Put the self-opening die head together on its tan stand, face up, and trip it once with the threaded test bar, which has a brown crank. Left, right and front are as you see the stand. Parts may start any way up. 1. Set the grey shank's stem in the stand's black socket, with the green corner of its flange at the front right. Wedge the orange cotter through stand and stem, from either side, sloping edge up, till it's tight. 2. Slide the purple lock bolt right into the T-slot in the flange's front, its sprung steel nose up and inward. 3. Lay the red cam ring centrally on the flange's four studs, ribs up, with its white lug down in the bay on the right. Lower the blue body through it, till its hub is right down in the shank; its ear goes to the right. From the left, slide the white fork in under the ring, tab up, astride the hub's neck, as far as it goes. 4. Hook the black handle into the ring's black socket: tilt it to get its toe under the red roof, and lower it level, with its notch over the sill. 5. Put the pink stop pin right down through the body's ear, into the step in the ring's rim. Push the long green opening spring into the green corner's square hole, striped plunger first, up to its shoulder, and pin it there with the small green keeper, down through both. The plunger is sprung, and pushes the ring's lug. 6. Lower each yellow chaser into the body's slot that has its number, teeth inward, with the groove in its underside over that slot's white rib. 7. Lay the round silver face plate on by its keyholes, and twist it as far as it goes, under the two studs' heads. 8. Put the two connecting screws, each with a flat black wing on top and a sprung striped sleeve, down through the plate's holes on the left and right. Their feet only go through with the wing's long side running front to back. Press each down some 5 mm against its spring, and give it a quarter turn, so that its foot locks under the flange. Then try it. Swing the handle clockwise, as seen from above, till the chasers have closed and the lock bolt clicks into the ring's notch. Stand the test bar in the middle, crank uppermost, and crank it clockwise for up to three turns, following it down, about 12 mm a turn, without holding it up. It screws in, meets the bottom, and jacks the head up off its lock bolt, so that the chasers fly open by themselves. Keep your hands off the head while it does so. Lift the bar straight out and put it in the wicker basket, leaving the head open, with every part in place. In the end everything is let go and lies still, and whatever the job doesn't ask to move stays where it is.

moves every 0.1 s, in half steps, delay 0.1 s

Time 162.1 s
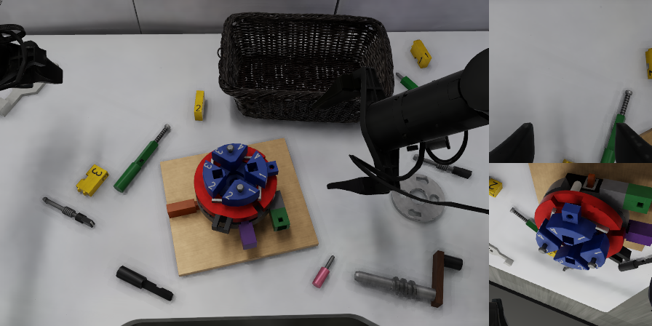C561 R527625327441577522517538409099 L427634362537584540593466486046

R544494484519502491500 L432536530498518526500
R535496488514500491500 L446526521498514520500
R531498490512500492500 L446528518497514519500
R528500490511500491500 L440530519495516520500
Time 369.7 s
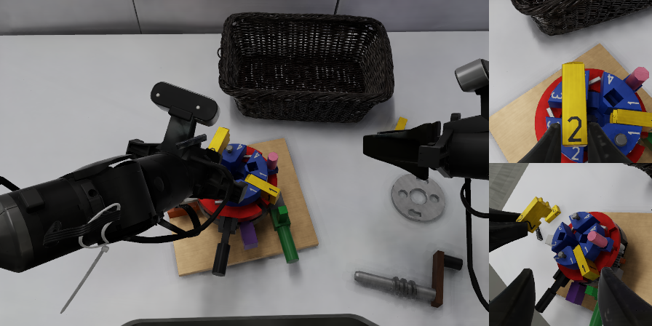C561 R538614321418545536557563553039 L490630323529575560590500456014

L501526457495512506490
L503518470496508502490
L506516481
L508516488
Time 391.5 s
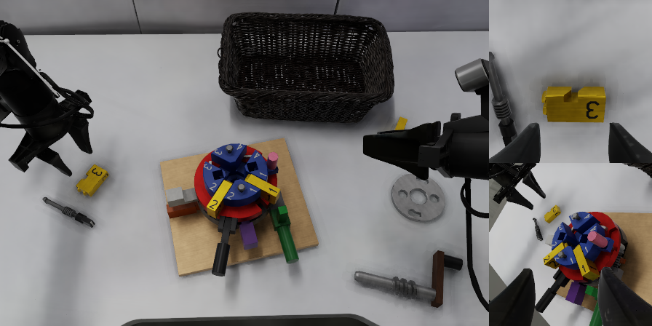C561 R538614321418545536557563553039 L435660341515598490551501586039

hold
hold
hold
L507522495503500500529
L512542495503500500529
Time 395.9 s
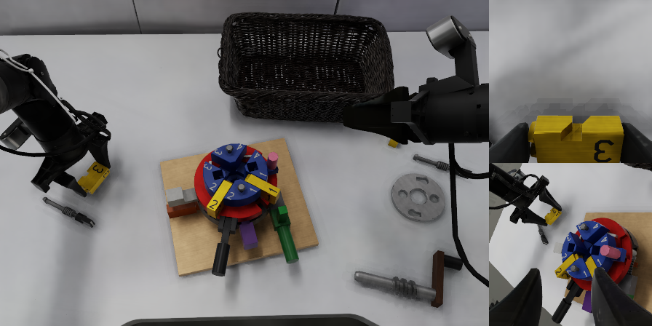C561 R530608328422553532562567540031 L440668339517598492549498587052

R466486534484514497500 L570432520513478480490
R464486534489514498500 L576436520511476475490
R461486535490514499500 L579438520511476475490
R462486533492514500500 L576440520511476475490
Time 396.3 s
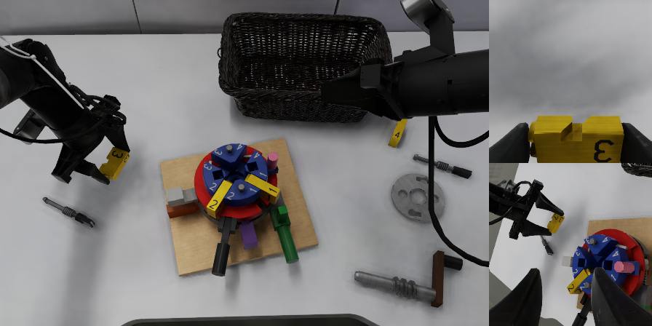C561 R523604333424556533565569531031 L453660341529596498538490592052

R461496535494512500500 L575438519510476474490
R458504535494510500500 L574436516509476473490
R456510533497510500500 L571436513507476474490
R463516529499508499500 L573434509506476473490
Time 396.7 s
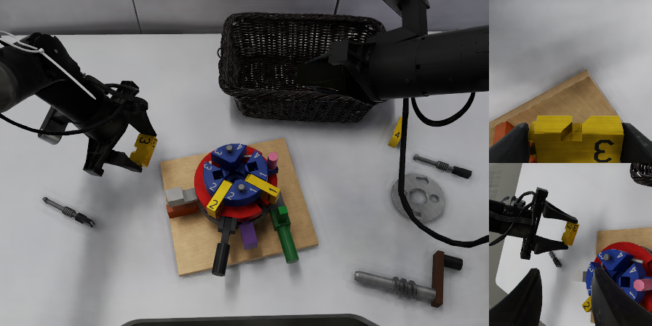C561 R517603337425556535566571526031 L465654343541591506525483595052

R467522524 L573430506504476471490
R473522521 L567432506504478471490
R482516516 L567428504503478470490
R491510513 L567424504503478470490
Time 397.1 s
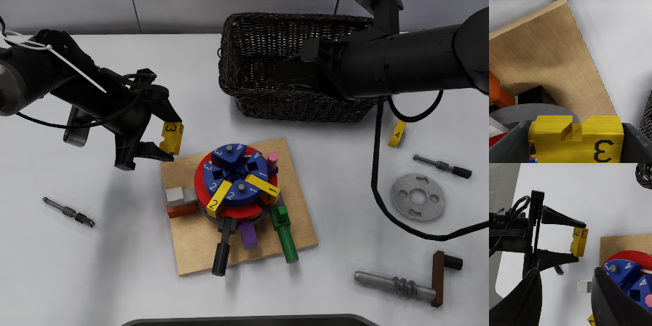C561 R512606339426557535566571525031 L477646343552585512511479597052

R496506510 L561428501501480472490
R498504509 L561424498500480470490
R498504509 L561420495498478466490
R498504509 L555426496498480469490
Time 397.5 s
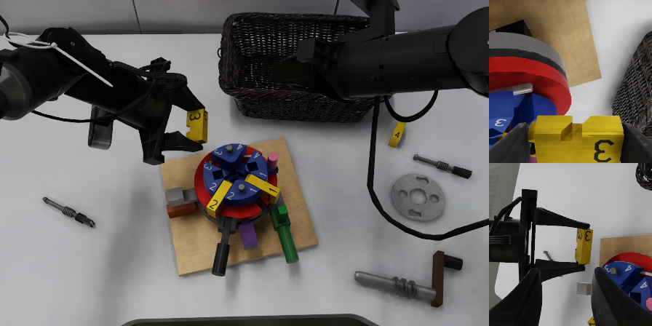C561 R512606339426557536566571525031 L487638343562577517497480598052

R498504509 L554422494497482470490
R498504509 L549424493497482470490
R498504509 L544428494496484472490
R498506509 L537432495497486476490
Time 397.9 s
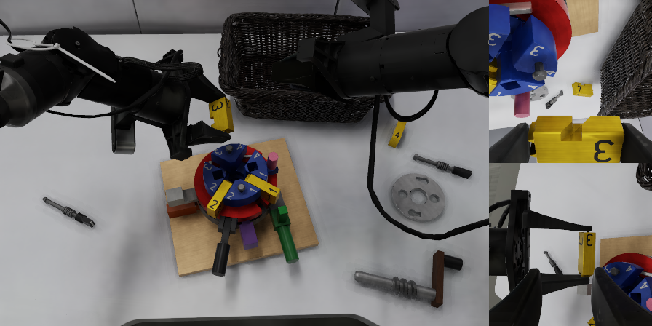C561 R512606339426557536566571525031 L496629341570568521485485598052

R497506506 L529440494498490479490
R499504504 L524444495498492482490
L518450495499492483490
L513456498501494487490
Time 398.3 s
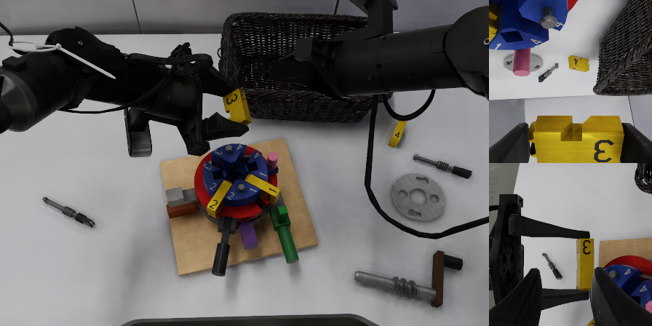C561 R512606340426557536567570525031 L500625340574563523479490597052

L510458498502494489490
L510460498501496490490
L510458498499496489490
L511458497501496487490
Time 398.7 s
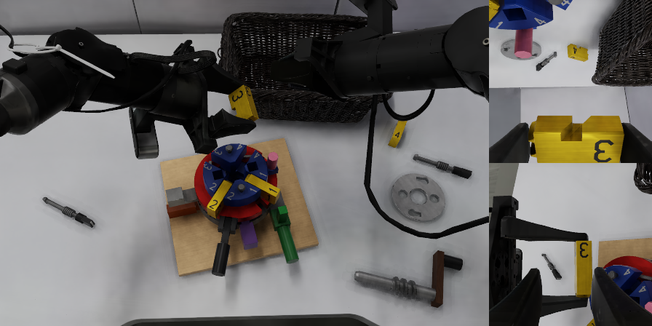C561 R512607340426557537567570524031 L502623340576561524476492597052

L510458498502496489490
L506462500502498491490
L501468499503498494490
L500470500504498496490
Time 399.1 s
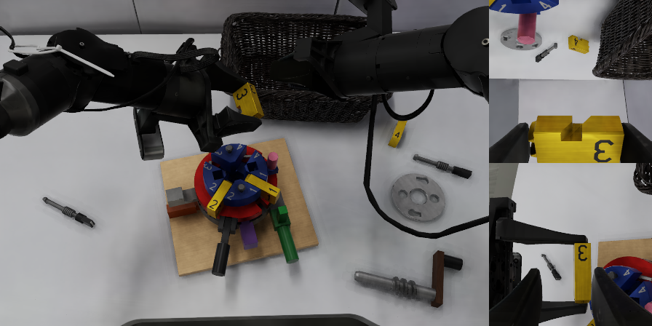C561 R512607340427557537567570524031 L503621339577559524474494596052

L500470500504500496490
L499472501504500496490
L497472500504500496490
L499472501504500496490
L499472501504500496490
L497472500504500496490
L497472500504500496490
L499472501504500496490
L499472501504500496490
L497472500504500496490
L497472500504500496490
L497472500504500496490
L499472501504500496490
L499472501504500496490
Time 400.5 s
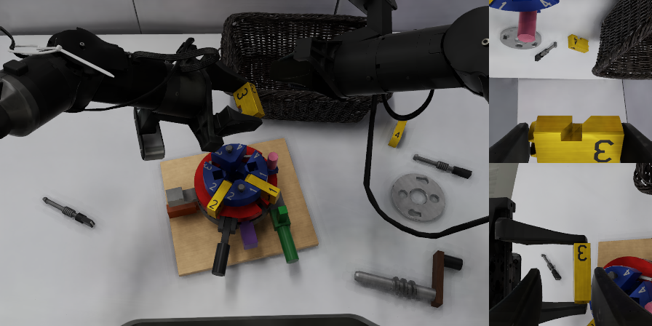C561 R512607340427557537567570524031 L504620339577558525474493596052

L499476501
L497478503
L497478503
L497478503
L497480503
L499480501
L500482503
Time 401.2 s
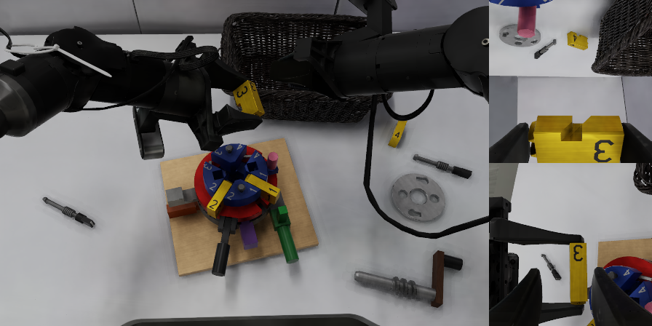C561 R512607340427557537567570524031 L504619339578558525474493596052

L500484503
L500486503
L500486503
L500486503
L500486503
L500486503
L499486501
L499490501
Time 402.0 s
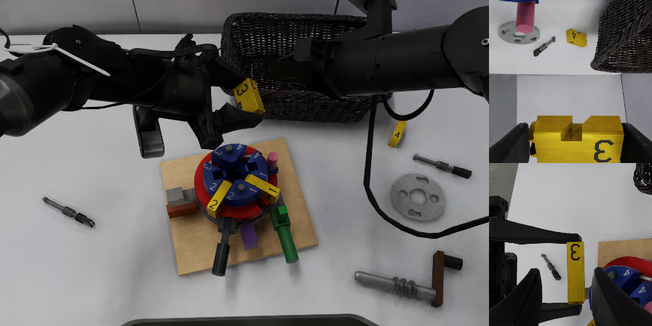C561 R512607340427557537567570524031 L504618340578557526474492596052

L500494500
hold
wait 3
R488514508
R478524512
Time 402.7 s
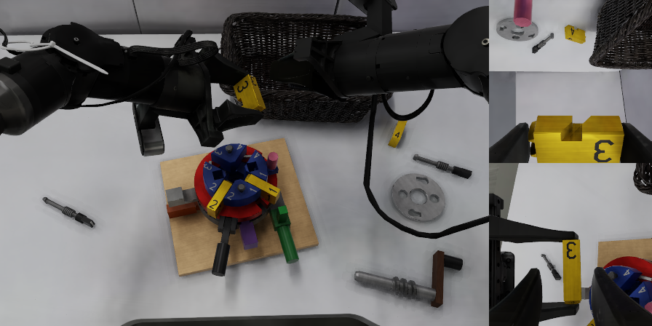C561 R511607340427557537567570524031 L504617340578557526474492596052

R481524512500498500500
R479520514
R479518511
R478514510
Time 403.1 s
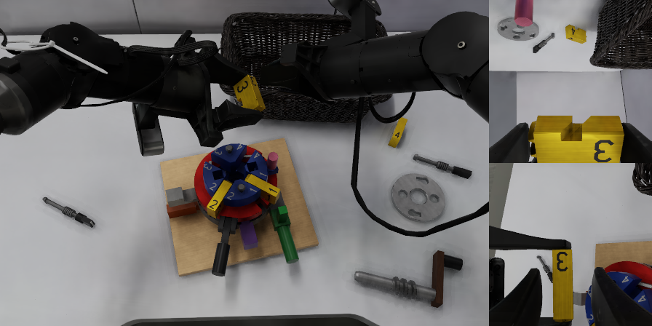C561 R508612342427558536567570524031 L504617340578557526474492596052

R482508508
R485504508
R486504509
R488504508
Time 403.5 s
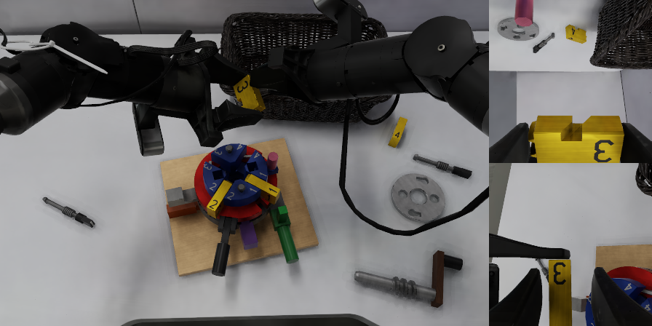C561 R506614344427558536567570524031 L504617340578557526474492596052

R486504506
R485504505
R488502505
R492500503
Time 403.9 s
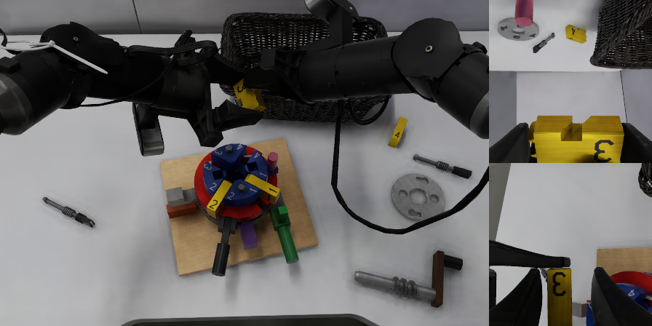C561 R504615345427558536567570524031 L504617340578557526474492596052

R497496503
R499494501
R499494501
R497496500
R497496500
hold
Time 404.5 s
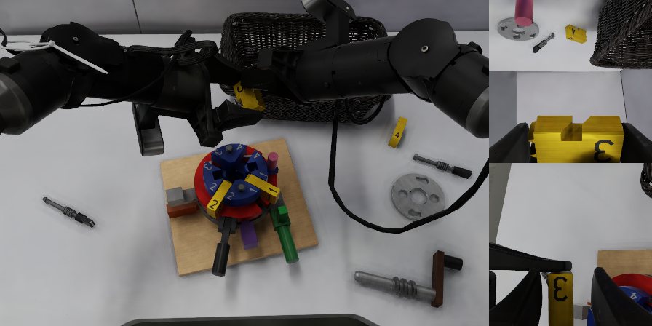C561 R503615345427558536567570525031 L504617340578557526474492596052

hold
R500492500
R500490500
R500492500
R501496499
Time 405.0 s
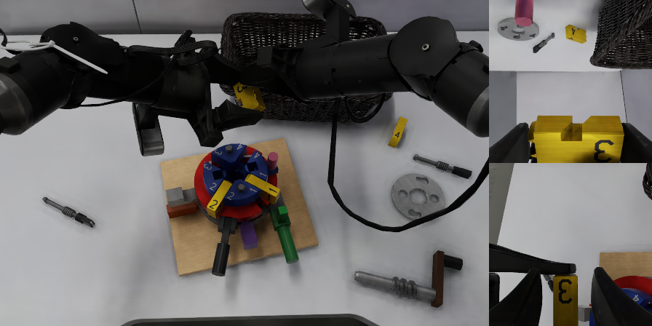C561 R503614345426557536567570525031 L504617340578557526474492596052

hold
R501500496
hold
hold
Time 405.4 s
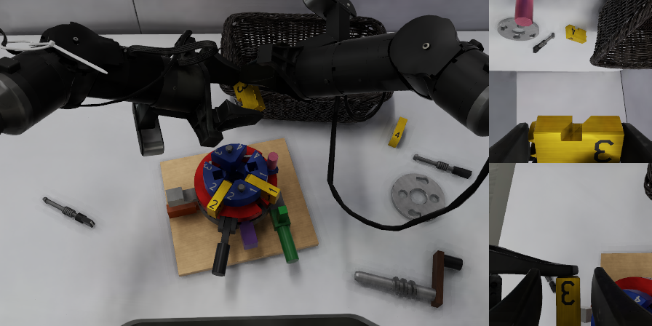C561 R503614345426557536567570525031 L504617340578557526474492596052

hold
hold
hold
R500500497499498499469
R501498499499500499469
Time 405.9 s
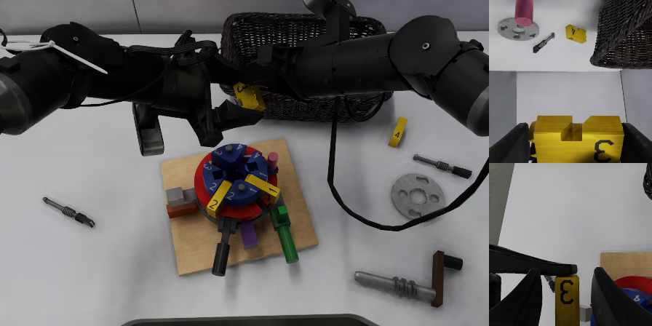C561 R503614345426557536567570525017 L504617340578557526474492596052

R501498499500500500483
R500498500500500500487
R500498500500500500487
R500498500500500500487
